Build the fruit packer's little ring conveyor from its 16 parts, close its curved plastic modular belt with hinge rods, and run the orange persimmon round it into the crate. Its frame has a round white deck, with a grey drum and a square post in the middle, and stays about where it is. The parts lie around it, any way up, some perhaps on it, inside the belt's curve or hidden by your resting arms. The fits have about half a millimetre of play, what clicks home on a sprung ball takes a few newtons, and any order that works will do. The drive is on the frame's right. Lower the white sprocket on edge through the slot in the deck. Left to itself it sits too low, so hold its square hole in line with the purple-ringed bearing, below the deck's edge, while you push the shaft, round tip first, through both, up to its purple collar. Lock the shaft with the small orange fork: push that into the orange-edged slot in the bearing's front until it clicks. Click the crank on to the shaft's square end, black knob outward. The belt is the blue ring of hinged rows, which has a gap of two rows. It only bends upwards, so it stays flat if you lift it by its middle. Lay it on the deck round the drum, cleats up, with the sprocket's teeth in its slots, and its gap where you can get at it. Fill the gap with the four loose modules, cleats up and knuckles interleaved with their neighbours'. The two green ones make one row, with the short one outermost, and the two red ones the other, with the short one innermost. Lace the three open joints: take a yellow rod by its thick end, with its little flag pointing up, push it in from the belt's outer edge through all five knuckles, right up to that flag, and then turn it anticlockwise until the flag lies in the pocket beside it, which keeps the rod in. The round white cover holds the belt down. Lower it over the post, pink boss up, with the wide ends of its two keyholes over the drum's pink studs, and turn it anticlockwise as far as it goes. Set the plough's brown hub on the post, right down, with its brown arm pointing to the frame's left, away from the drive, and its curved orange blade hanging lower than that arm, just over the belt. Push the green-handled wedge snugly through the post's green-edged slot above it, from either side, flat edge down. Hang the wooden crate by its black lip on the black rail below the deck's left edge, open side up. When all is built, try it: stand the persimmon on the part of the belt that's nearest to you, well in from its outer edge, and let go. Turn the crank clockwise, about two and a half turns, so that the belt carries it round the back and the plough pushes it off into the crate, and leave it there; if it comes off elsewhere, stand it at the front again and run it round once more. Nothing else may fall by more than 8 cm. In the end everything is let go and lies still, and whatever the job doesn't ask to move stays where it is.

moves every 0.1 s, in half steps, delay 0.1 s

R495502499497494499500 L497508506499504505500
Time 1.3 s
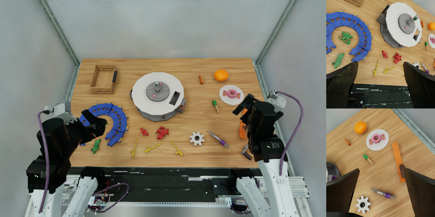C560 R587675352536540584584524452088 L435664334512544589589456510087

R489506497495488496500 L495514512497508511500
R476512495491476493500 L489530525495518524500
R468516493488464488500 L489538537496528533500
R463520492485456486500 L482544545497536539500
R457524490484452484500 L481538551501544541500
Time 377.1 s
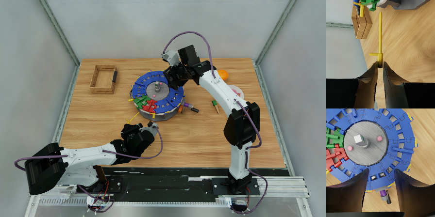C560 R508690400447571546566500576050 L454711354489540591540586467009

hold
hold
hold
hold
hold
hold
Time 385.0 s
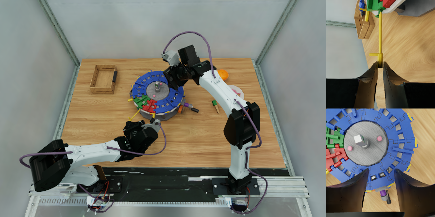C560 R508690400447571546566500576050 L457709356486538591541586470009

L480506486
L480506486
L481506488
L481506488
L481506488
L481506488
L481506488
L481506488
L484506488
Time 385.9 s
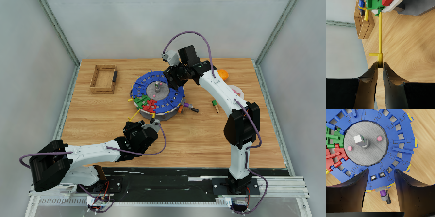C560 R508690400447571546566500576050 L456710355486539591541586470009

L486504492
L491500496
L494498497
L494498497
L495498499
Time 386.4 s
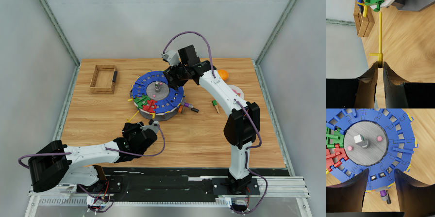C560 R508690400447571546566500576050 L455710354485539591540586470009

L495498499
L495498499
L495498499
L495498499
L496500500
L498500501
L500500504
L504500507
L505500509
L509500511
L509500511
L509498511
L508496509
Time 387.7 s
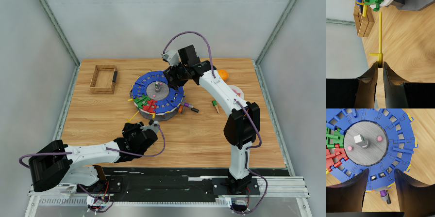C560 R508690400447571546566500576050 L455711354485539591540586470009

L508496509
L508496509
L508496509
L508496509
L508496509
L508494509
L505492509
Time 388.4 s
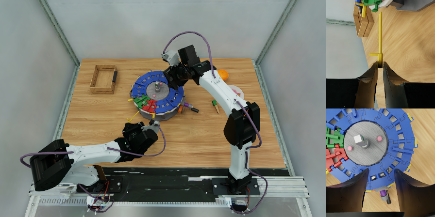C560 R508690400447571546566500576050 L455711355485539591539587469009

L506490506
L506490506
L505492504
L505492504
L505492504
L505492504
L505492504
L505492504
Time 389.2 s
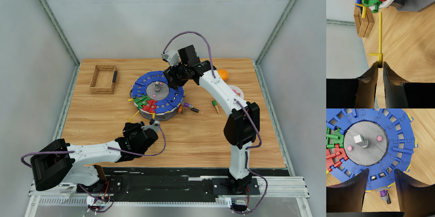C560 R508690400447571546566500576050 L456711355485539591539587470009

L504494502
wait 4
L501500502
L502500503
L503500505
L506502506
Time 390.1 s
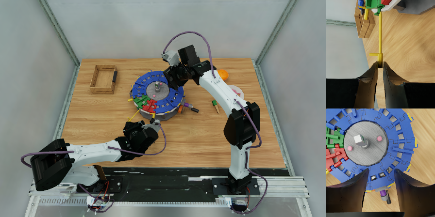C560 R508690400447571546566500576050 L456710356485538591540587471009

L505502504
L504502502
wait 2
L504500502
L505500504
L506500506
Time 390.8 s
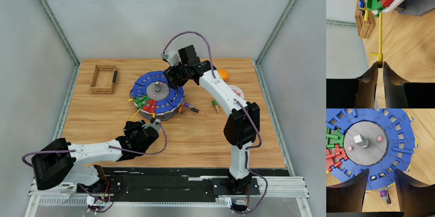C560 R508690400447571546566500576050 L457710357484538591540587471009

L506502506
L505502504
L504502502
L503502501
L503502501
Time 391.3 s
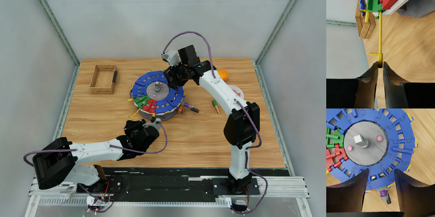C560 R508690400447571546566500576050 L457710357484538591540587471009

L504502500
L504502500
L504504500
L502504499
L502504499
L502504499
L502504499
L502504499
L502504499
L502504499
L502504499
L502504499
L502504499
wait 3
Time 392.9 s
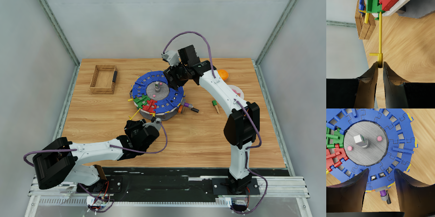C560 R508690400446571546566500576050 L457710358485538591540587471009

hold
hold
L501502502
hold
L502500503
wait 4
L502498503
L503498505
L507498508
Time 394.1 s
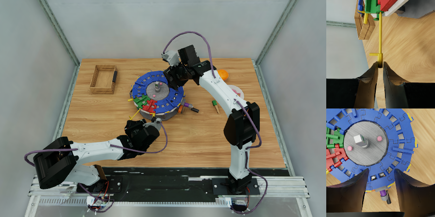C560 R508690400446571546566500576050 L458710358485538591540587470009

L507498508
L507496508
L505498504
L504498502
hold
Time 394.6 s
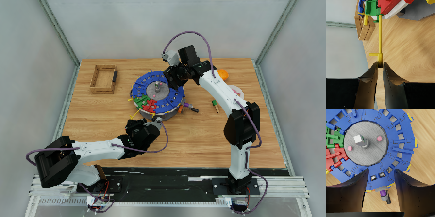C560 R508690400446571546566500576050 L458710359485538591540587471009

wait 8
L500500500
L503500501
L504500500
L504500500
hold
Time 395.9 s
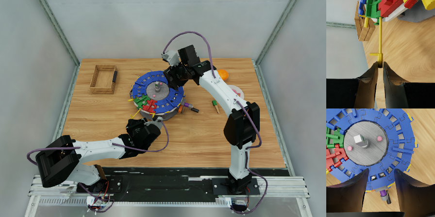C560 R508690400446571546566500576050 L459710359485538591540587470009

hold
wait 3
L503502501
L505502504
L507500508
L508500509
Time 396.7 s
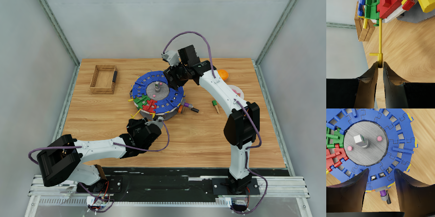C560 R508690400446571546566500576050 L460710360485538591540587470009

L506500506
L503500505
hold
hold
hold
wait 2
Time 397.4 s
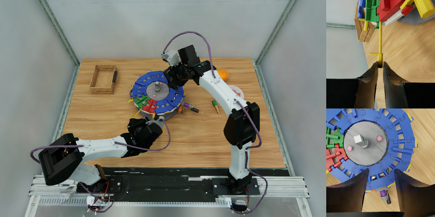C560 R508690400446571546566500576050 L461710360484538591540587470009

hold
hold
hold
hold
hold
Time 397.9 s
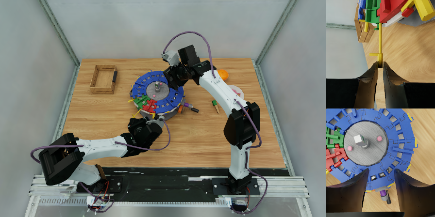C560 R508690400446571546566500576050 L461710361485538591540587470009

hold
L501502502
L502502503
L504500507
L505500509
L508498509
L509498511
